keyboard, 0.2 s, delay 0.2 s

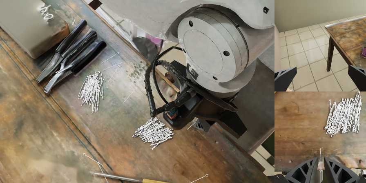R 107 508 210, 0 100 0, -64 0 76, 10. L 332 248 -223, -76 58 -28, -34 1 94, 90. Camera 538, 0 89 45, 100 0 0

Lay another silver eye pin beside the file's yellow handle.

R> f9 i1 x1
